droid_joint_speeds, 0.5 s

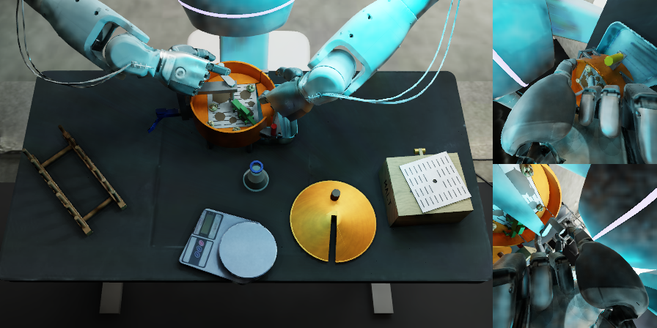R joints 85 -67 -4 120 -76 19 16, 269 -46 237, -51 50 -70, -74 -67 6, 29, tips -47 -78 199, -44 -115 199, -24 -78 97, -3 -79 92, 16 -86 82. L joints 112 -46 -41 106 -60 29 9, 273 90 159, -75 -11 -66, 61 -50 -61, 42, tips -48 73 196, -47 124 196, -24 80 99, -4 81 93, 15 86 83. Camera 988 7 1223, -43 1 -91, 2 100 0

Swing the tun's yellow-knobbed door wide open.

[0.00, 0.00, 0.00, 0.00, 0.00, 0.00, 0.00, 0.67, 0.000, 0.000, 0.000, 0.000, 0.000, 0.000, 0.000, 0.000, 0.000, 0.000, 0.000, 0.000, 0.000, 0.000, 0.000, -0.06, 0.01, -0.03, -0.10, -0.10, -0.03, 0.10, 0.54, 0.000, 0.000, 0.000, 0.000, 0.000, 0.000, 0.000, 0.000, 0.000, 0.000, 0.000, 0.000, 0.000, 0.000, 0.000]
